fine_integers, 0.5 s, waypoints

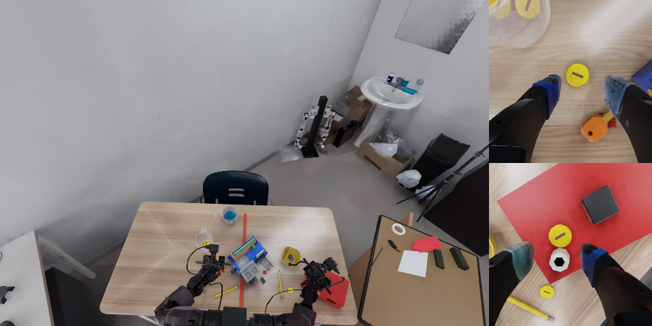R 254 -346 119, 22 -31 -92, -82 -57 0, 39. L 336 141 46, 58 -1 -81, -1 -100 1, 36. Camera -66 -15 1238, 67 3 -74, 5 -100 1
25441,-34583,11851,25883,-13464,5160,3924,33621,14087,4635,29816,-146,9551,3593

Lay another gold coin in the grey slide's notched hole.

25849,-34842,9131,25932,-13473,5093,3956,33512,14130,4534,29793,-138,9537,3646
